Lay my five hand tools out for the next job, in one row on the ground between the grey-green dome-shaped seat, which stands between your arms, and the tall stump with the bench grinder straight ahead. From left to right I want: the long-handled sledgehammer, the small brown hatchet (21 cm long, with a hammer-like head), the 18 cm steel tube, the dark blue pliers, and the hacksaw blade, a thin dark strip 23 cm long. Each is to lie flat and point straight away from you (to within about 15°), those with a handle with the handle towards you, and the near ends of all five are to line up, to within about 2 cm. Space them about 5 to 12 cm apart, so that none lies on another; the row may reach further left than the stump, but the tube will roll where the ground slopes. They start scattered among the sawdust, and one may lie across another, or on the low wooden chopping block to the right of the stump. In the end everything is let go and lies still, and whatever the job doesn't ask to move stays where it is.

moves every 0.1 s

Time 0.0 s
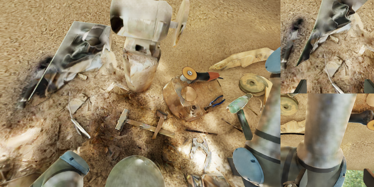C565 R627567294507559581400508503087 L389567299497587549600499507087

R502499494499503501470
R505497489499505502470
R509494473497512506472
R512492461496517508487
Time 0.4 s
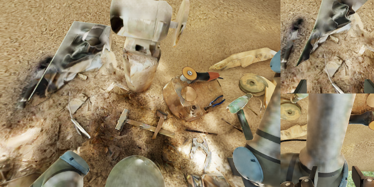C565 R629566288512561578401504512058 L389567299497587549600499507087

R509494439495527512500
R505497428496532513500
R491505419497537515500
R482512419498537515500
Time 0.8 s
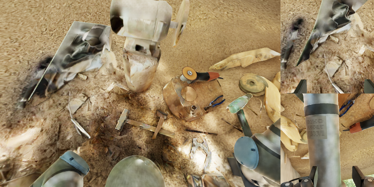C565 R630566262530569566414490550058 L389567299497587549600499507087

R467523425499538515500
R460529431501538514500
R450538443502538513500
R446543450502538512500
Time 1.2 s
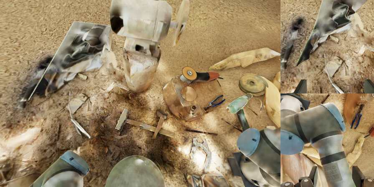C565 R615577238545575548450477583058 L389567299497587549600499507087

R441551465503537511500
R439554472504537511500
R440559485504535510500
R440560491504535510500
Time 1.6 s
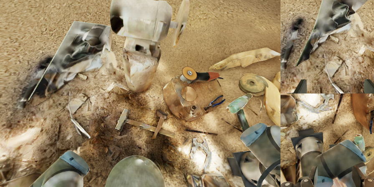C565 R593597228552581529495469595058 L389567299497587549600499507087

R443564503504535509500
R444565509505535508500
R448566518504535508500
R450566522504534508500
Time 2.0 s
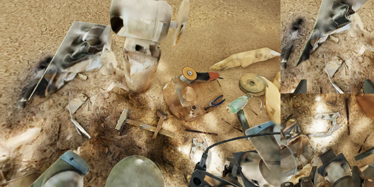C565 R572620232551586510540466585058 L389567299497587549600499507087

R455567530504535508500
R457567534504535508500
R462566541504535508500
R465565544504535508500
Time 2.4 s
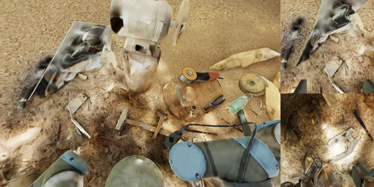C565 R557644245542591494575469558058 L389567299497587549600499507087

R470564550504535508500
R472563553503536508500
R477560558503537509500
R479558561503537510500
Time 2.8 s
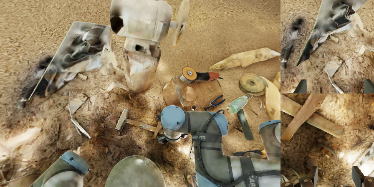C565 R546666264525595482596478517058 L389567299497587549600499507087

R485552564503537511500
R487548564502536511500
R492538557501531509500
R495530548501525508500
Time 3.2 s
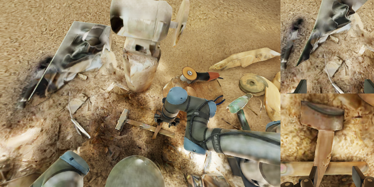C565 R541682286504598478596491475058 L389567299497587549600499507087

R498518532501516505500
R500512522501511504500
R500505509500505502500
R500503504
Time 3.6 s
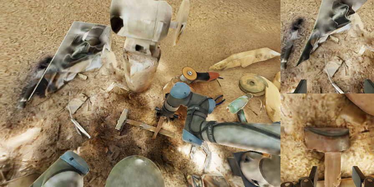C565 R541686294496598479593496462058 L389567299497587549600499507087

hold
hold
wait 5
R500508499500499499500
R499516497500498499500
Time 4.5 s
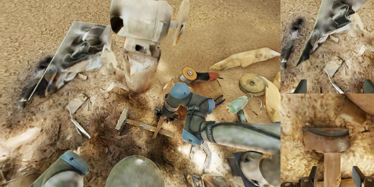C565 R541688293497598479593495463058 L389567299497587549600499507087

R498521496500497499500
R497520496
R498516497
R498513497
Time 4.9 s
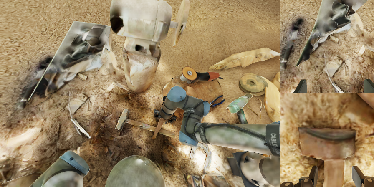C565 R541695292498598479593495465058 L389567299497587549600499507087

R499507498
R499503499
hold
hold
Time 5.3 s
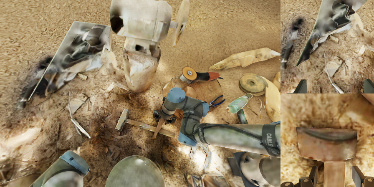C565 R541696292498598479593495465058 L389567299497587549600499507087

R499500500501499500460 L509508499500500500464
R499500500501499500460 L517515499500499499464
R499499500500499500460 L535531497498495497466
R500499500500500500460 L545539497496491495483
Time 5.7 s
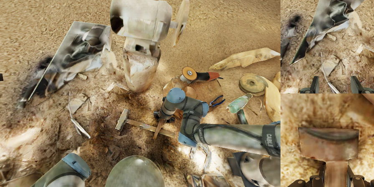C565 R540696292498598479594495465034 L396574298497588548599497511052

R500499499500500500467 L556548495494487493500
R499500500500500501467 L556548495493484492500
R500490502500500501467 L557550495492483491500
R500480504 L557551496492482491500
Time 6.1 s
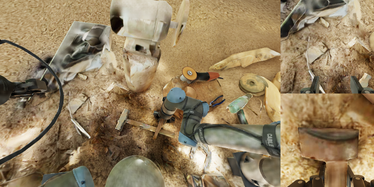C565 R540695292497598479594495465034 L417592297498592539595489530052

R501463508501498501490 L557551496492482492500
R500454511503496502490 L557550495492482493500
R501446513507488505490 L557550495491482493500
R503446513511482508490 L557550495492482494500
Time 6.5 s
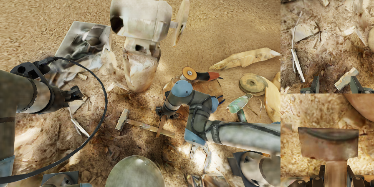C565 R541679296496599484596500473034 L438610295499596529584485552052

R505446513513477509490 L557550495492481494500
R506447513514477508490 L557550495492481495500
R506452512512480506490 L556551495491481495500
R506457510511482505490 L556552495491481496500
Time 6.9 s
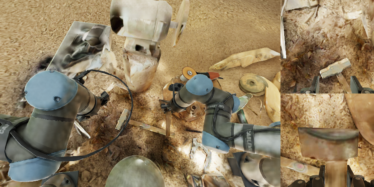C565 R543661300489599497599511501034 L458628294500598519568486572052

R505469507507489503490 L553553495492481496500
R504476505505493502490 L553555495492481496500
R502488502 L548558496492481497500
R500494501 L545561496491481497500
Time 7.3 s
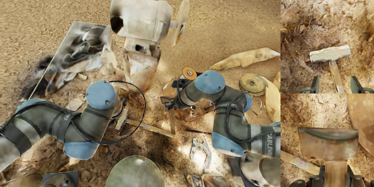C565 R545653302487599502599513510034 L477649292501600509548492588052

L535565497492482498500
L529568498492483498500
L516565498495488500500
L509560499497492500500
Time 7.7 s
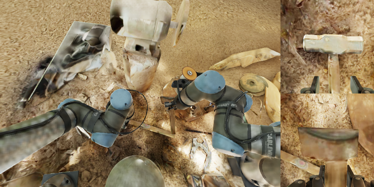C565 R545653302487599502599513510034 L486672291502600501530499595052

L502543499
L500532499
L500514499
L500507500
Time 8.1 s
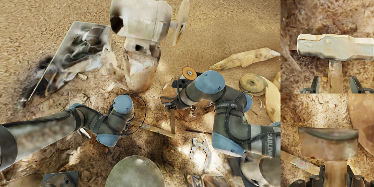C565 R545653302487599502599513510034 L486683291502600500528499596052

hold
hold
L499509501
L498518502
L496530503499500499500
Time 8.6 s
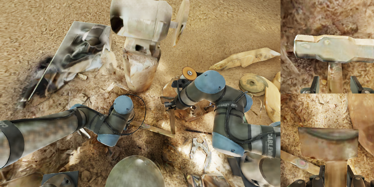C565 R545653302487599502599513510034 L486687292502600500528499596052

L495534503
L495530502
L495521502
L494513502
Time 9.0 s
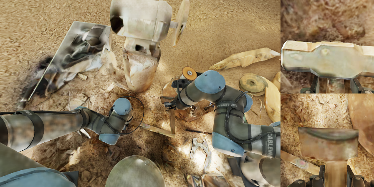C565 R545653302487599502599513510034 L484696293503600499528500596052

L492510502
L495505501
L497502500
L498501500
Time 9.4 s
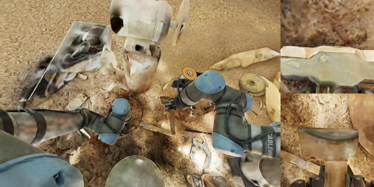C565 R545653302487599502599513510034 L483698293503600499529500596052

L498501500
hold
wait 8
L498501500499499501460
L498501500499499501460
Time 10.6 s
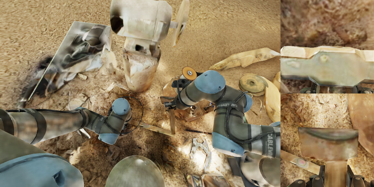C565 R545653302487599502599513510034 L483698293503600499528500596042

L498501500500499501460
L499500500500500500466
L499500500500500500473
L499500499500500500473
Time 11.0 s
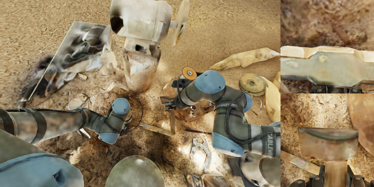C565 R545653302487599502599513510034 L483698293503600499528500596027

L499501499500500500473
hold
L499493500
L499486500
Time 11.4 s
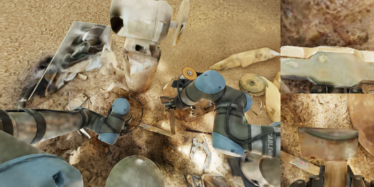C565 R545653302487599502599513510034 L483697293502600499528501596027

L499470501
L499460502
L497448506502509500490
L495445509502517501490
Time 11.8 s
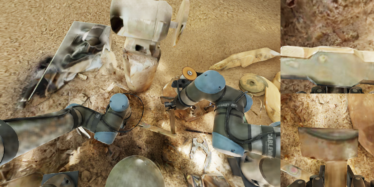C565 R545653302487599502599513510034 L482683293502600499534501594027

L484450523503526502490
L475459534503528502490
L465476546503530502490
L463487549502530502490
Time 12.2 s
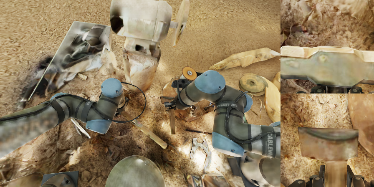C565 R545653302487599502599513510034 L473670305500600501564499576027

L457497548502530503490
L453499544502530503490
L448499536502530503490
L446498532501530503490
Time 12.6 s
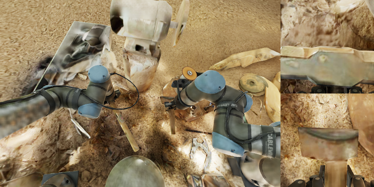C565 R545653302487599502599513510034 L455670319497600503588501547027

L446499523501528504490
L449501519501526503490
L455507514501521503490
L461512513501518502490
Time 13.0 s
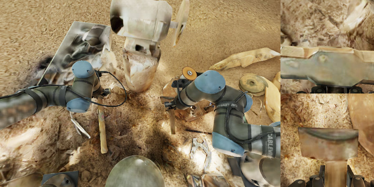C565 R545653302487599502599513510034 L438672325494600505598505517027

L474520509501511502490
L484524506501506501490
L494522503
L497517502
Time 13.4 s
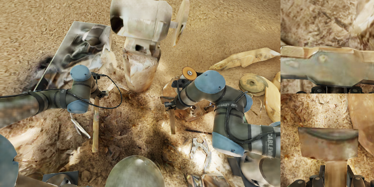C565 R545653302487599502599513510034 L432680327494600506599506510027

L499508502
L499503501
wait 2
L499499501
L500499501
hold
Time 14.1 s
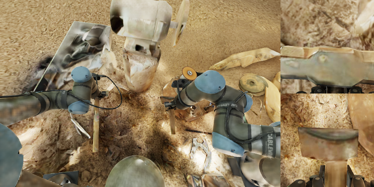C565 R545653302487599502599513510034 L432681327494600506599506510027

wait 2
L500507501
L499515501
L499522501
L498523499
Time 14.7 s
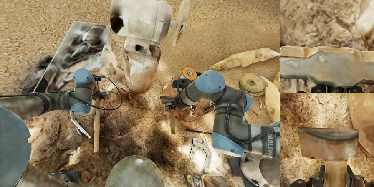C565 R545653302487599502599513510034 L432686328494600507599506510027

L499519500
L499515499
L500508500
L500503500
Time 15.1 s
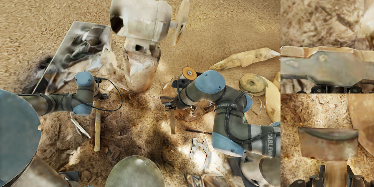C565 R545653302487599502599513510034 L431691328494600507599506510027

L500501499
hold
R502488500 L500501500499500500527
R503476500 L500501500499500500527
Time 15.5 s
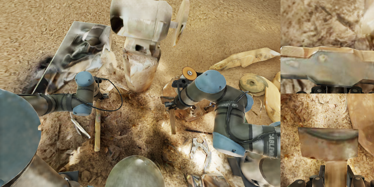C565 R545651302487599502599513510034 L431691328494600506599506510031

R492455497 L500501500500500500527
R481445494 L500502498500500499518
R455456489 L501490497500500499505
R438478486 L501478496
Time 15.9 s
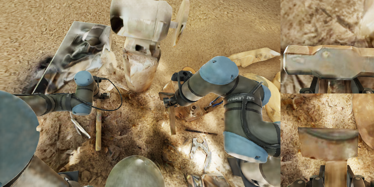C565 R535635299486599502599513510034 L431688328494600507599505510054

R424496484 L496460484498495499500
R425500485 L491453472498489498500
R424501485 L479463452497479497500
R425502485 L471481441497473496500
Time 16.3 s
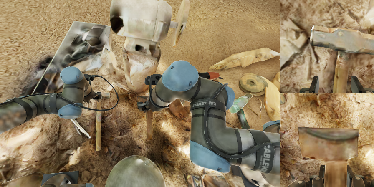C565 R508634293486599502599514510034 L427674317496600504596503526053

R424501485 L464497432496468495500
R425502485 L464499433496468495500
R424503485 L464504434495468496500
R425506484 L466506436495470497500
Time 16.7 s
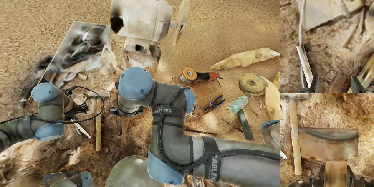C565 R480634287486599502599513510034 L414673293500600499579501562053

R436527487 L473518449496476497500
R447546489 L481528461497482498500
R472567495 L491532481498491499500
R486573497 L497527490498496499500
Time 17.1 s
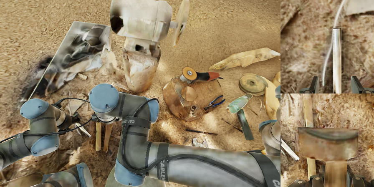C565 R463650284486599502599514510034 L407682281502600496564501577053

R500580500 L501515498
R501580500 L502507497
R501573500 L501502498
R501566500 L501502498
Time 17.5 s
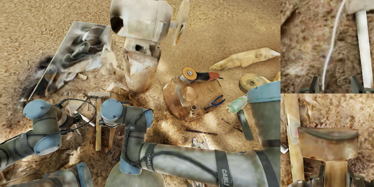C565 R463677284486599502599514510034 L407684281503600496564501577053

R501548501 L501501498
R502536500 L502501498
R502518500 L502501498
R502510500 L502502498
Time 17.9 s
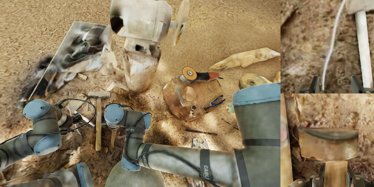C565 R463688284486599502599514510034 L407684281503600496564501577053

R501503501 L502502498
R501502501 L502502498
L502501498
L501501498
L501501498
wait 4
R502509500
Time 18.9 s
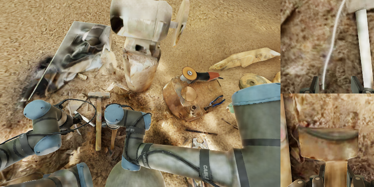C565 R463689284487599502599513510034 L407685281503600495564501577053

R503516501500500499490
R504522501
R503522501
R502517500
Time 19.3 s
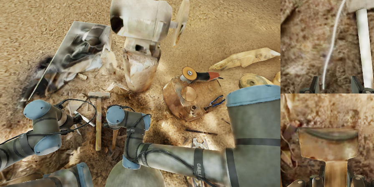C565 R464696284487599502599512510034 L407685281503600495564501577053

R503514500
R502507500
R501503500
hold
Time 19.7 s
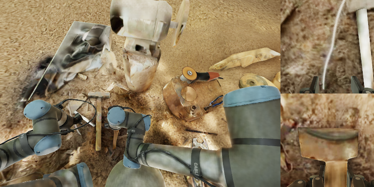C565 R465698284487599502599512510034 L407685281503600495564501577053

hold
L503500511501497501500
L506500521502493501500
L509499534504488501500
L510499537504486500500
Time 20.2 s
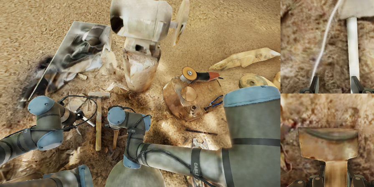C565 R465699284488599502599512510034 L409685288503600498556500583053

L509509532503490500500
L507519523501495500500
L503521510
L502516505
